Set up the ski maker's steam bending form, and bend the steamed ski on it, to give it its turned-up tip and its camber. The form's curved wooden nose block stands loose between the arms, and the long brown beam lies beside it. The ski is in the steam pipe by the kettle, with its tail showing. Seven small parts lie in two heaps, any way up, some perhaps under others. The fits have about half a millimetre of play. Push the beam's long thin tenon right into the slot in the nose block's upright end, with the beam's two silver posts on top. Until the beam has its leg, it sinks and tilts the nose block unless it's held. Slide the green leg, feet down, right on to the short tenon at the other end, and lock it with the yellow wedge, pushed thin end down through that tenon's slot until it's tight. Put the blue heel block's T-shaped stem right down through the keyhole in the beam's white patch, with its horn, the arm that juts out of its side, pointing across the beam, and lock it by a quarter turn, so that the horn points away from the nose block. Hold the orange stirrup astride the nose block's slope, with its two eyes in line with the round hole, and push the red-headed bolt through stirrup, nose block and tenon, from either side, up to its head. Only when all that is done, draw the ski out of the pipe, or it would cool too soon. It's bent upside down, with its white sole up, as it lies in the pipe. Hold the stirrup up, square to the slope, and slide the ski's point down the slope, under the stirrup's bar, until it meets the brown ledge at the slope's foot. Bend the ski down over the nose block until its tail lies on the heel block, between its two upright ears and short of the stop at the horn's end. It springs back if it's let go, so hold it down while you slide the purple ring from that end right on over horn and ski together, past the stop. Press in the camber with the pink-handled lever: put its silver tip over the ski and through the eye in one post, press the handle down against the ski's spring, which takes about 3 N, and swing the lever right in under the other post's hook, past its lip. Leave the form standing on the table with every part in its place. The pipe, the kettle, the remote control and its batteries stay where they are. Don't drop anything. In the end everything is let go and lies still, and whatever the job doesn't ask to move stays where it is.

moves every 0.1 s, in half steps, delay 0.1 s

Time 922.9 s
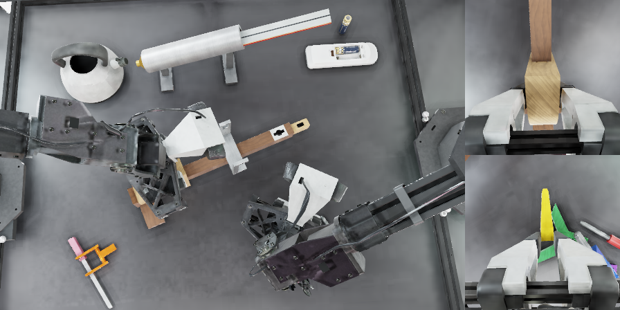C576 R526687273519585549595496469014 L470677283512599505539500408030

R472544539504442498490
R483536521502466498490
R495534510502486498490
R504530508
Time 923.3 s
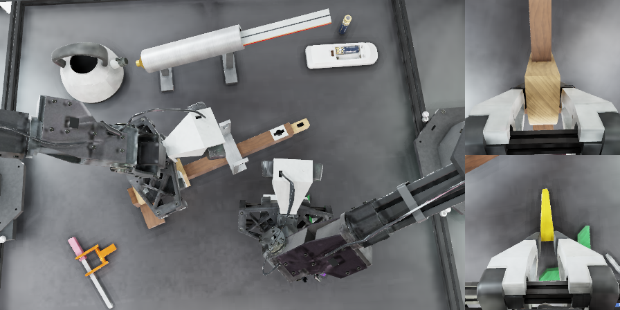C576 R521691277505585552600498494014 L470677283512599505539500408030

R508528508
R510524507
R512522507
R512520507
